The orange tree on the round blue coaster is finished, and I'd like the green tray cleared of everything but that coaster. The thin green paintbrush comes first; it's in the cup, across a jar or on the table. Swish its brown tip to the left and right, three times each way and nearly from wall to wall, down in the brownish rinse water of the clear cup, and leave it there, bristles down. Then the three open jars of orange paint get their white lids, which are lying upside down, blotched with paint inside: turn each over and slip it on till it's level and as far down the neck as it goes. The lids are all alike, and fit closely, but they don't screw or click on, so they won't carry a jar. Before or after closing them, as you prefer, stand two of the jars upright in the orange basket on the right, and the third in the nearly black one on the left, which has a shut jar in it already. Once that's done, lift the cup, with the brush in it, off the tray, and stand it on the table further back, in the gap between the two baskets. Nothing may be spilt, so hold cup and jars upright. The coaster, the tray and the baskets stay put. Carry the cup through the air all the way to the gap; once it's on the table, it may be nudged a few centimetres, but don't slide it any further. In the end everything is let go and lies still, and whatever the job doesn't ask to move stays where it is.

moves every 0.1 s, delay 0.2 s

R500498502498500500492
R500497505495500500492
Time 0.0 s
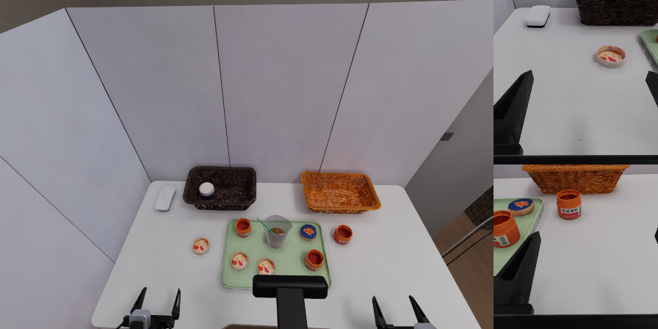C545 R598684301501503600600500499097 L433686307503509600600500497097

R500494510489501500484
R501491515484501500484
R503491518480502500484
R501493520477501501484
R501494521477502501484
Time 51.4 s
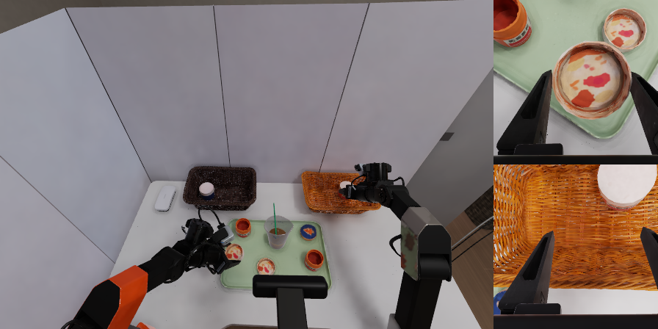C545 R595684393487576564599517500073 L485687335565567536551496414064

R475486489498496510500 L494474498507498489490
R475484489498495510500 L495472501507497489490
R469484486497494514500 L497469501508498487490
R476487489498496511500 L497475501507498490490
R476486488498496511500 L498475503507498489490
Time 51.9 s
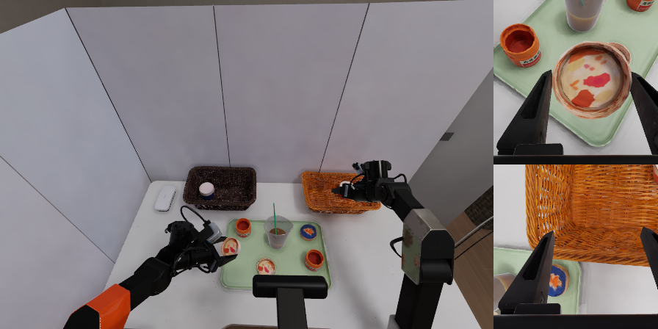C545 R582678387465574557592540505073 L484674335576548543553493415064

R470484486497495514500 L500470505508498486490
R475486488498495511500 L500476504507498490490
R475486488498495511500 L501476505507499490490
R471484486497495514500 L503471508507498487490
R475487488498495510500 L502478508506498490490
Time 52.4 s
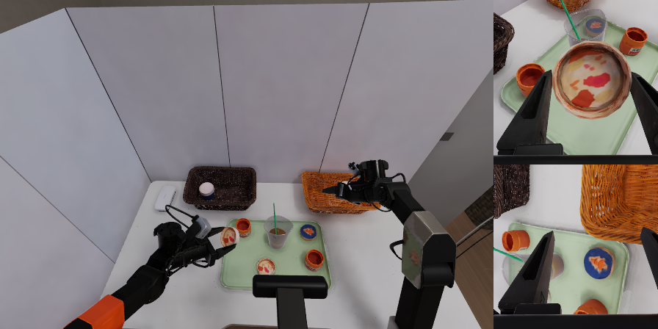C545 R570673382447568551581558507073 L484662337582528550554490416064

R475487488498495510500 L505479509506499490490
R470485485496495514500 L507475513506498488490
R476488487498496511500 L506481511505499491490
R476487487498495511500 L509482512505499491490
R471484484497495514500 L511476516506499488490
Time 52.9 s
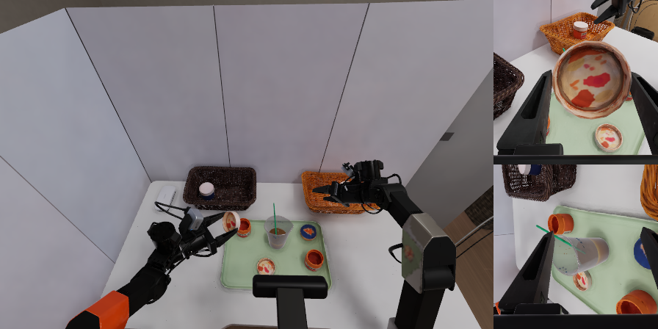C545 R557667376430557543566574509073 L486649343583505555555488417064

R476487487499495511500 L510482513504500491490
R476487486499495511500 L510484515504499491490
R471484485497495514500 L512476518506498487490
R475488486498495510500 L511481514505499490490
R476487485498495511500 L508496508501501497490
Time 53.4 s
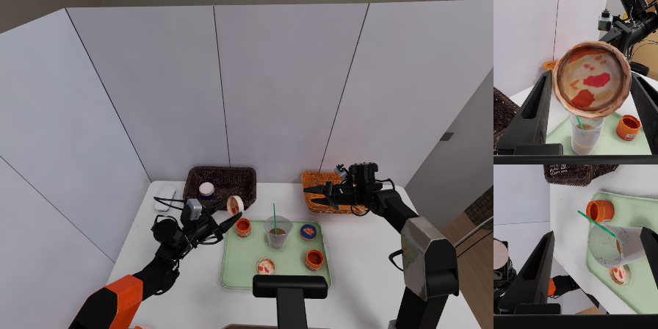C545 R545661371416541535546588507073 L490636350580482557555484418064

R471484484497495514500 L504501503
R476488486499495510500 L502499500
R476488485499495511500
R472485484497494514500 L501499499
R478490485499495509500
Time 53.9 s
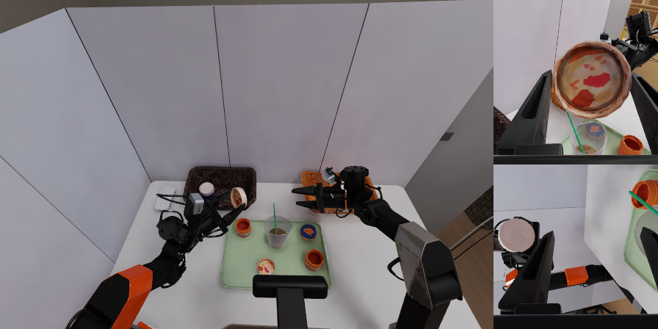C545 R533655366407525528527596504073 L491636352580480557555483418064

R479490486499496510500
R474486484497495514500
R467485481498493515500
R467486481498493515500
R468490483497494515500
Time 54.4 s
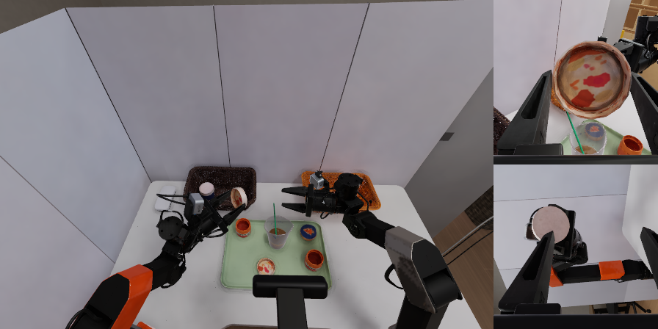C545 R521646359402503519503600501073 L492635352580479557554483418064

R472494486497495512500
R476497489497495510500
R481497491498496508500
R484499492498497506500
R486499493498497505500
